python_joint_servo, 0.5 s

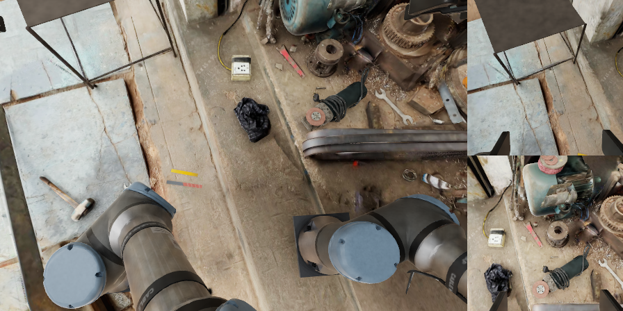R joints -73 -53 -111 -78 81 16, 370 -348 581, 49 -1 -87, -3 -100 -1, 88. L joints -44 -53 -110 -85 70 42, 377 344 575, 49 0 -87, 0 -100 0, 88. Camera 78 -3 909, 24 -5 -97, -7 -100 4
right.servo_j([-1.271, -0.918, -1.938, -1.362, 1.420, 0.283])
right.gripper.move(0.088)
left.servo_j([-0.772, -0.933, -1.919, -1.489, 1.220, 0.733])
left.gripper.move(0.088)

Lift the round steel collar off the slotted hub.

right.servo_j([-1.323, -1.040, -2.026, -1.240, 1.413, 0.486])
right.gripper.move(0.078)
left.servo_j([-0.626, -0.835, -2.129, -1.587, 0.841, 1.136])
